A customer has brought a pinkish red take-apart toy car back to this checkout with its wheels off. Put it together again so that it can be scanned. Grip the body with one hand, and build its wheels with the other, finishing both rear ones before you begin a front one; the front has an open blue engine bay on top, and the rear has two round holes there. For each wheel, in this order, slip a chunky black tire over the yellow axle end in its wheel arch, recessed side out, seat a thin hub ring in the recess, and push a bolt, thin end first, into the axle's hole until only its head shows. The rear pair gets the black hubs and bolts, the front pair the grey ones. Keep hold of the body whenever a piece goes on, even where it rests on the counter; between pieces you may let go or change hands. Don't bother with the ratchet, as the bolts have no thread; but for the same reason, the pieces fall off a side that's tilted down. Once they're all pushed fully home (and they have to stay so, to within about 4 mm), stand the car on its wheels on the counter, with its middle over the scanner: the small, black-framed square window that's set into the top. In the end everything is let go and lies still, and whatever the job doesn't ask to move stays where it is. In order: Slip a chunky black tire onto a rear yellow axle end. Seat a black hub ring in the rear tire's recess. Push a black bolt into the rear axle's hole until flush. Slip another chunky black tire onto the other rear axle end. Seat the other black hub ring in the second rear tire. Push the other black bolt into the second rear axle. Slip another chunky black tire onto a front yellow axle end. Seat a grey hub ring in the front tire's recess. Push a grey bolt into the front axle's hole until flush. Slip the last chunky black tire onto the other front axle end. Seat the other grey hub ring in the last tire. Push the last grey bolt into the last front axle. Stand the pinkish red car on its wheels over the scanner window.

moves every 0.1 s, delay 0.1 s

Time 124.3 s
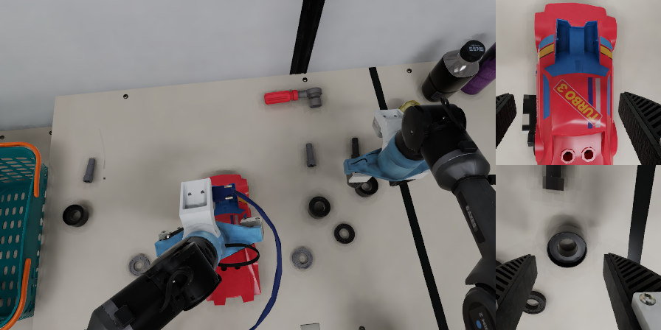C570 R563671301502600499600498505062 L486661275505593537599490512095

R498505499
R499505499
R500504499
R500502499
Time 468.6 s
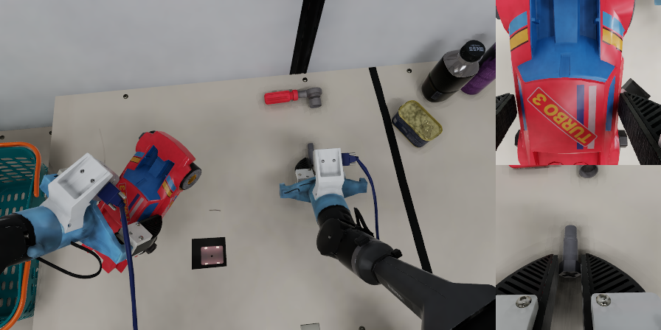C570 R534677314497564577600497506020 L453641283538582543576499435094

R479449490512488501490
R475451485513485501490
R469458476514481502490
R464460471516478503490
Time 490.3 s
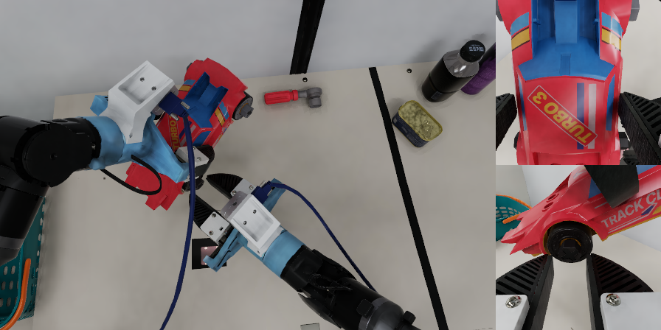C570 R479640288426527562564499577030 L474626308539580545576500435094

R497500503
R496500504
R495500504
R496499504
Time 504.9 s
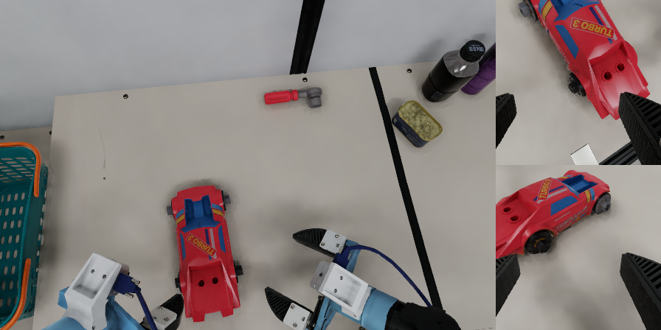C570 R515662260425552541549500587095 L458656248538582542589480459095

L483508498528505498500
L481509500529504500500
L482508503525500502500
L484507505521499503500
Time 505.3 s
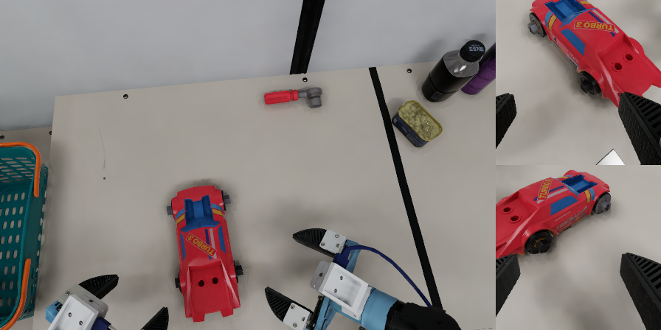C570 R515662260425552541549500587095 L453659246542566562586494449095

L490504506512497501500
L493502505506497501500
L497500504503498499500
L498500503
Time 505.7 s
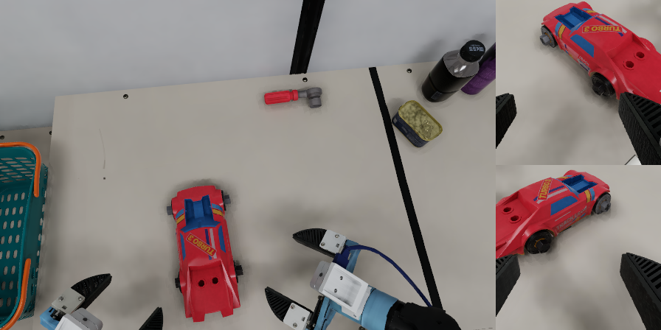C570 R515662260425552541549500587095 L451660246541560569586501449095

L498501503
L498502503
L498502502
L499501501
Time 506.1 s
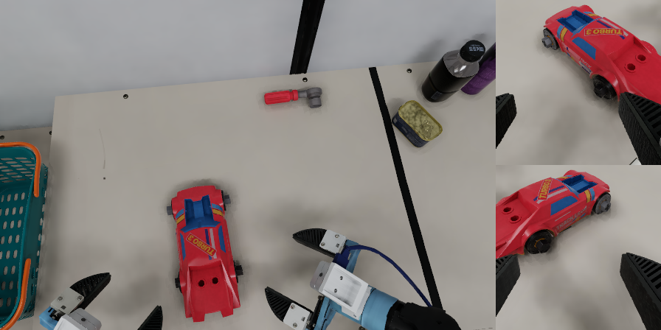C570 R515662260425552541549500587095 L451659247540559570586501450095

hold
hold
hold
hold
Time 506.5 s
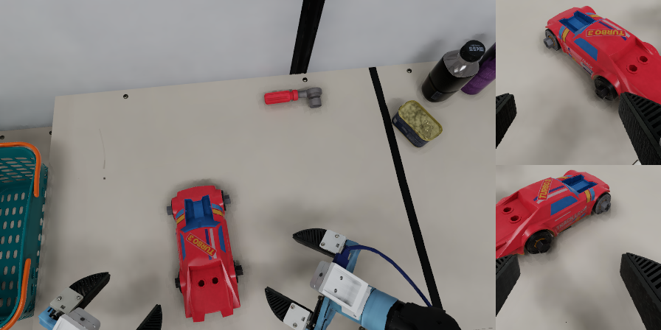C570 R515662260425552541549500587095 L450659247540559570587501450095

hold
hold
hold
hold
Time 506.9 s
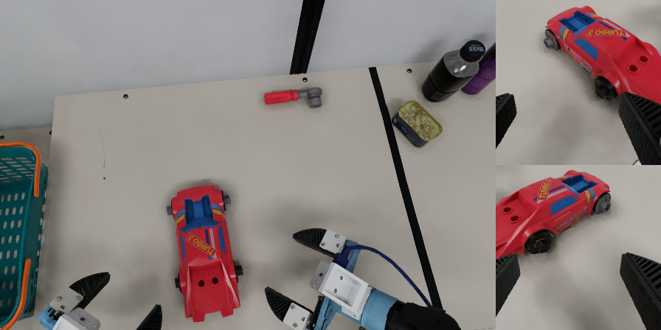C570 R515662260425552541549500587095 L450660247540559570587501450095

hold
hold
hold
hold
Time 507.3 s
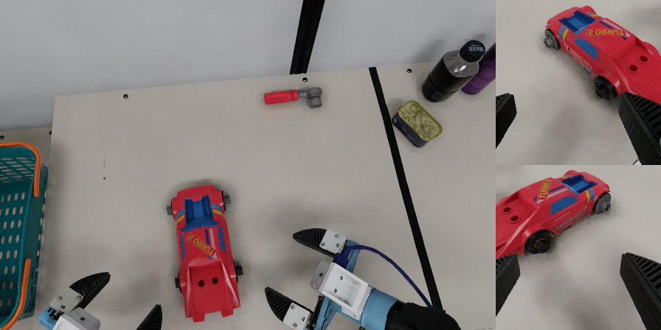C570 R515662260425552541549500587095 L450660247540559570587501450095

hold
hold
hold
hold
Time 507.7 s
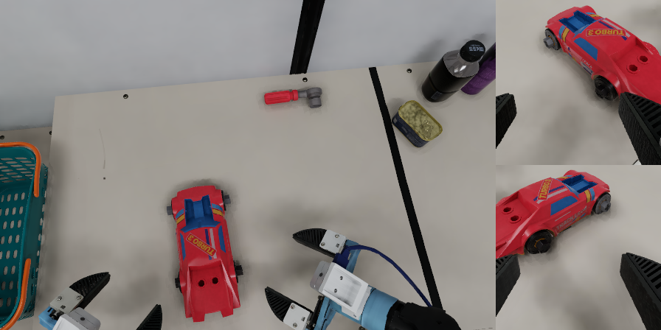C570 R515662260425552541549500587095 L450660247540559570587501450095

done
